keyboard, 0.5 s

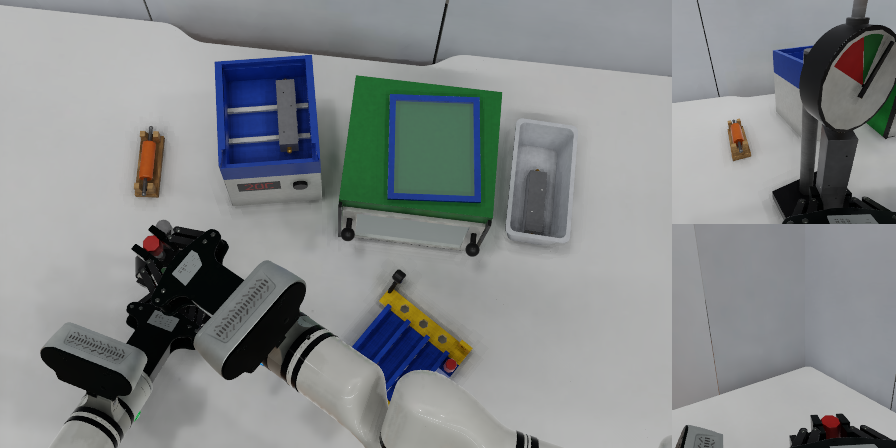R -178 790 239, -76 30 58, 61 0 80, 17. L -180 976 236, 31 50 81, 94 0 -35, 22. Camera 1025, 0 95 32, 100 0 0

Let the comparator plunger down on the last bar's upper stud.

R> f14 x17 L> a1 f3 x22
